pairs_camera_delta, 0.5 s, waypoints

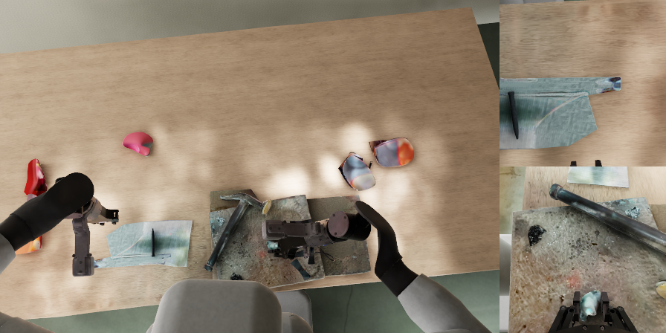R 62 204 1194, -63 28 72, -2 -94 34, 26. L -376 144 1207, 1 32 95, -100 8 -1, 24. Camera 1239, -2 -35 -94

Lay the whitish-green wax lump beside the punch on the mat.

R: position x=+0 y=+0 z=+0 rotation rx=+0.1 ry=+0.1 rz=-0.1 grip=-26 | L: position x=-46 y=+89 z=-34 rotation rx=-0.9 ry=-0.1 rz=-0.3 grip=+3
